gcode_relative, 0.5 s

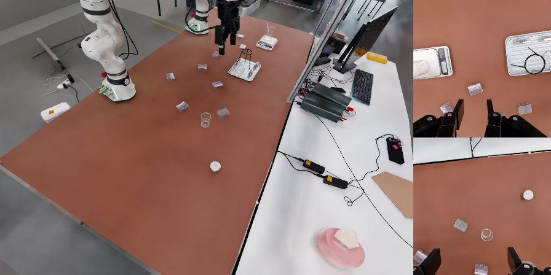R 627 -462 473, 16 -1 -99, -8 -100 0, 89. L 569 423 423, -2 2 -100, -15 -99 -1, 35. Camera 860 -1152 860, -22 55 -81, 89 46 7

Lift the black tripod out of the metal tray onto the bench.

T2 G91 G1 X9.2 Y-81.5 Z-90.6 A-0.5 B-1.4 C-16.7 S36.0
